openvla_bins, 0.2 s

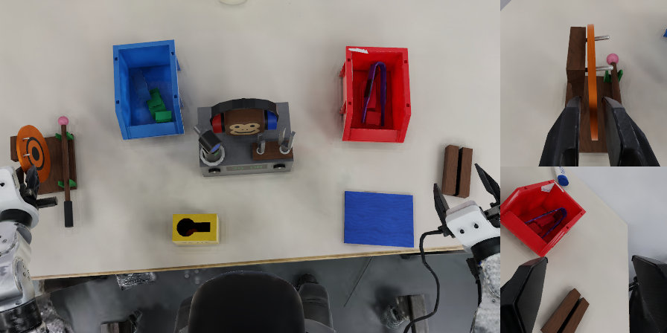R 325 23 760, -18 -85 50, 74 -46 -50, 62. L -388 6 844, -14 -70 70, 99 -16 4, 16. Camera 922, 0 -26 -97

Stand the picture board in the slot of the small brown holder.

128 128 128 128 128 128 194 130 138 120 127 128 128 54
